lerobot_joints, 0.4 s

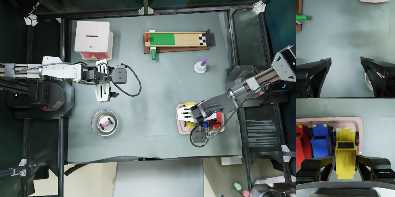R joints 23 -1 26 0 65 -64, -126 -169 99, 1 0 -100, 3 100 0, 36. L joints -2 -21 31 2 55 -4, -3 140 192, 0 -43 -91, -100 0 0, 58. Camera -213 25 1029, 18 -1 -98, -6 -100 0
{"right_j1.pos": 22.8, "right_j2.pos": -1.0, "right_j3.pos": 25.6, "right_j4.pos": 0.1, "right_j5.pos": 64.7, "right_j6.pos": -64.3, "right_grip.pos": 60, "left_j1.pos": -2.3, "left_j2.pos": -20.9, "left_j3.pos": 30.8, "left_j4.pos": 1.9, "left_j5.pos": 54.6, "left_j6.pos": -3.9, "left_grip.pos": 98}

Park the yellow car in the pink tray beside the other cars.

{"right_j1.pos": 24.1, "right_j2.pos": 1.2, "right_j3.pos": 26.0, "right_j4.pos": 0.1, "right_j5.pos": 61.9, "right_j6.pos": -64.9, "right_grip.pos": 0, "left_j1.pos": -2.3, "left_j2.pos": -20.9, "left_j3.pos": 30.8, "left_j4.pos": 1.9, "left_j5.pos": 54.6, "left_j6.pos": -3.9, "left_grip.pos": 100}
